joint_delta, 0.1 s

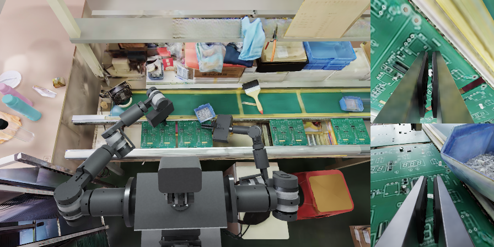R joints 115 -90 80 82 62 -74 117, 419 -145 126, 26 88 -40, 96 -28 0, 5. L joints -145 -109 146 -48 -44 94 -98, 444 88 129, -12 -12 -99, 70 -72 0, 3. Camera -28 -3 1302, 37 -3 -93, -2 -100 2

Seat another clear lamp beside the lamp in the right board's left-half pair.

R497500501497501502494498 L506503502493502499499498
